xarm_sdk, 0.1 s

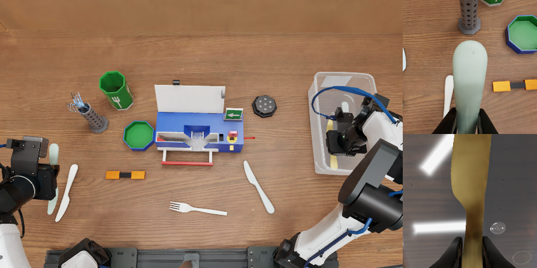R 312 -435 16, 0 1 -100, -4 -100 -1, 17. L 212 323 212, 57 -6 -82, -9 -100 0, 17. Camera 53 -32 861, 35 1 -94, -1 -100 -1
right.set_servo_cartesian([312.0, -435.0, 16.2, -179.6, -0.1, -2.4])
right.set_gripper_position(155)
left.set_servo_cartesian([211.6, 322.9, 212.1, 179.7, -34.9, -5.1])
left.set_gripper_position(156)

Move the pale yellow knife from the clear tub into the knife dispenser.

right.set_servo_cartesian([311.7, -435.7, 34.4, -180.0, -0.2, -2.4])
right.set_gripper_position(96)
left.set_servo_cartesian([211.6, 322.7, 212.1, 179.8, -34.9, -5.2])
left.set_gripper_position(92)
